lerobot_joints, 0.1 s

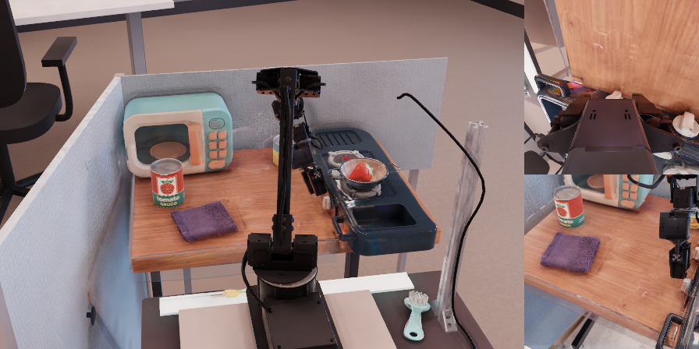R joints -13 31 2 -19 79 -100, 294 -122 51, -44 -23 -87, 89 0 -45, 45. Camera -747 144 696, 86 -13 -50, -15 -99 0
{"j1.pos": -12.8, "j2.pos": 31.1, "j3.pos": 1.8, "j4.pos": -19.4, "j5.pos": 79.0, "j6.pos": -99.7, "grip.pos": 87}

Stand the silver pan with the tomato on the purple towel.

{"j1.pos": -16.0, "j2.pos": 14.1, "j3.pos": 12.7, "j4.pos": -14.4, "j5.pos": 69.0, "j6.pos": -96.7, "grip.pos": 50}
